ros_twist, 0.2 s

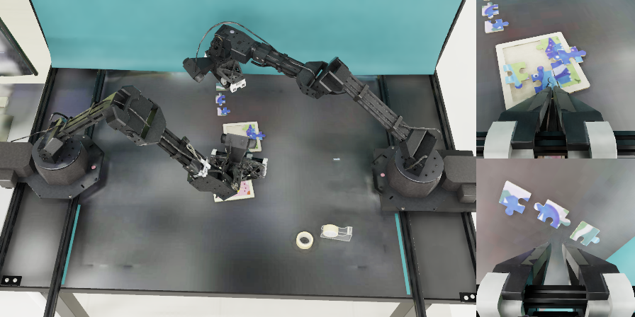R 299 45 41, 0 -1 -100, 82 57 -1, 12. L 86 -17 16, 89 -18 -42, -19 -98 3, 0. Camera -773 -23 1254, 56 1 -83, 3 -100 0

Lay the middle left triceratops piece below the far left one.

right_twist: {linear: {x: -0.168, y: -0.057, z: 0.004}, angular: {x: -0.09, y: 0.01, z: -1.98}}
right_gripper: {position: 0.012}
left_twist: {linear: {x: 0.001, y: 0.000, z: 0.003}, angular: {x: -0.01, y: -0.01, z: -0.02}}
left_gripper: {position: 0.000}
